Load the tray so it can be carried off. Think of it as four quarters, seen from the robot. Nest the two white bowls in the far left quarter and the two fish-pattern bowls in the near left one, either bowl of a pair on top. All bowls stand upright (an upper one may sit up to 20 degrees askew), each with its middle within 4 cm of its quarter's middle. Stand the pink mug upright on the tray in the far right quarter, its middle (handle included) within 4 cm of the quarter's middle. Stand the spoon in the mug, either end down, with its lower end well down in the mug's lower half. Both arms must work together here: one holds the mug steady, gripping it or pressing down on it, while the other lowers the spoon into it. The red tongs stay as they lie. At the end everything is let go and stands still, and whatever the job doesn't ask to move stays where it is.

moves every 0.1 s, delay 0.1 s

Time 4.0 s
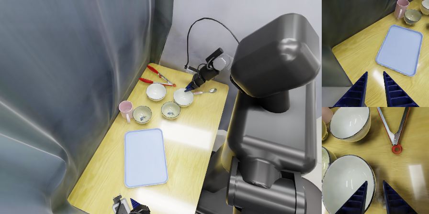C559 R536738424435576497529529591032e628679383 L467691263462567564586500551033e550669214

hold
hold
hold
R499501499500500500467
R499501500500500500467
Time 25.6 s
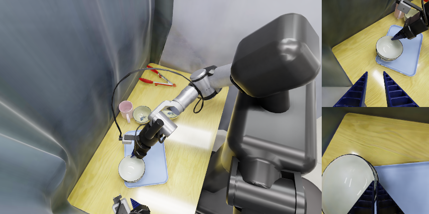C559 R460731315441575471491529595006e547666379 L467691263462567564586500551033e550669214

R501503502
R501503502
R501503502
R501502502
R501502502
R501502502
R501502502
R501502502500500500527
R501502501500500500527
R500500500500500500519
R499496498e494492504
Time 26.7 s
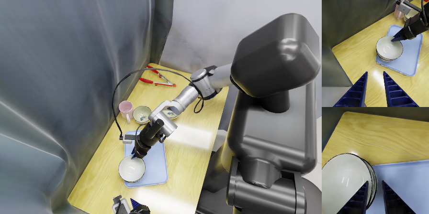C559 R461733316441576472491529595030e547666380 L467691263462567564586500551033e550669214

R502486501e494490511
R505477505
R514467513500501500500
R521460522499502501500
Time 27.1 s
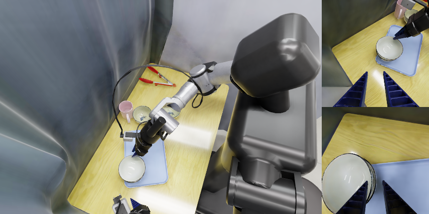C559 R464725319442577473493528596031e548663387 L467691263462567564586500551033e550669214

R529467535499503501500
R536478543499505501500
R538491548499506501500
R538499548499506501500
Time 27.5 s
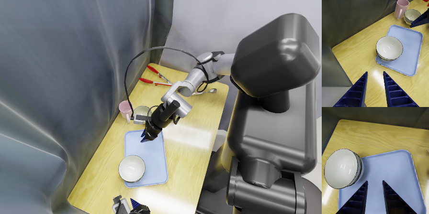C559 R475717335439576477499528596031e557662402 L467691263462567564586500551033e550669214

R538505551500507500500
R538506550500507500500e555503529
R537507550499507500500e559500525
R537508551499507500500
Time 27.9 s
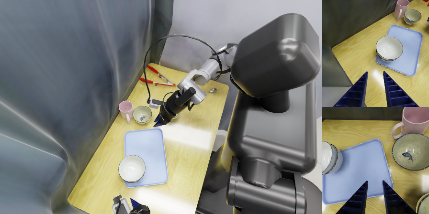C559 R491719357437576484509527596031e577661416 L467691263462567564586500551033e550669214

R536507552500507501500
R537508551500508501500
R537508551500508500500
R537508551500507500500
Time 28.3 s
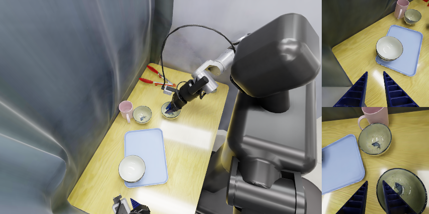C559 R506723379436576492520527594031e600653425 L467691263462567564586500551033e550669214

R531506545500506500500e542473505
R528506539500505500500e534477502
R519504528500504501500
R514504520500503500500
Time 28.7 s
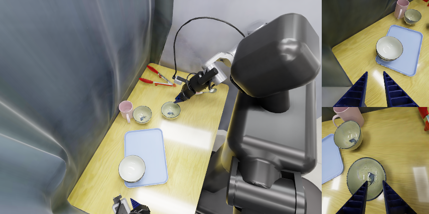C559 R519726397435576497527527592031e615643428 L467691263462567564586500551033e550669214

R505500509
R500499504
R498498499
R498498499
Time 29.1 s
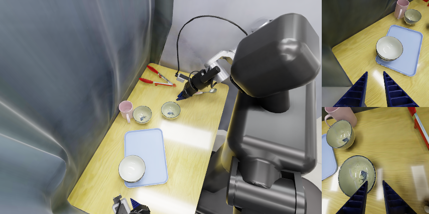C559 R522727401435576498529527592031e618639428 L467691263462567564586500551033e550669214

R498498499
R498498499
R499498499
R499499499
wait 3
R496508499
R493517498
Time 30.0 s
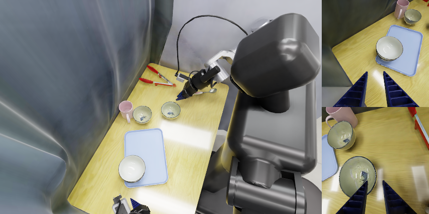C559 R520728400435576498529528592031e617642427 L467691263462567564586500551033e550669214

R491526498
R489529497
R491524498
R494517499
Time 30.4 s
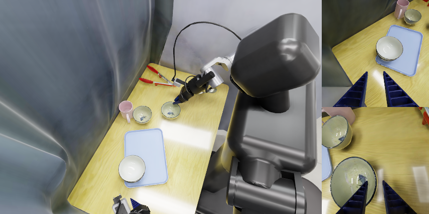C559 R516737399435576498529528592031e615650425 L467691263462567564586500551033e550669214

R497509500
R499503500
hold
hold
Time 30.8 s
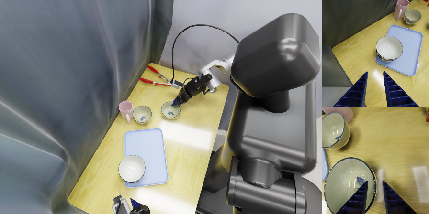C559 R515739399435576498529528592031e613652424 L467691263462567564586500551033e550669214

hold
hold
R501501500500500500469
R501501500500500500469
R501501500500500500482
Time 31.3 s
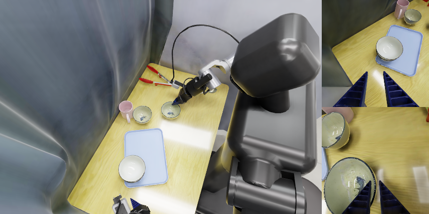C559 R516740399435576498529528592013e613652424 L467691263462567564586500551033e550669214

R500500500500500500493
R500500500500500500493
R500500500500500500493
R499490497
R498481494
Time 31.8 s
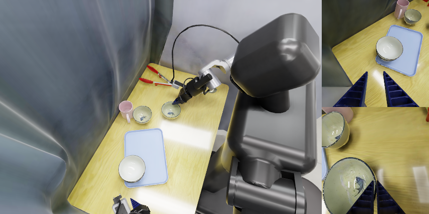C559 R516739399435576498529527592008e613652424 L467691263462567564586500551033e550669214

R491475477500498501493
R487476462500496501493
R483482445499494501493
R483489440499494501493
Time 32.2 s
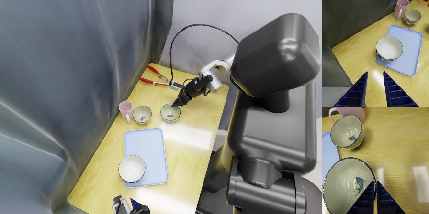C559 R513732388436577497527526593008e610655423 L467691263462567564586500551033e550669214

R482493437499494501493e476541473
R483495438500494501493e474540467
R483496438499494501493
R484498439499494500493
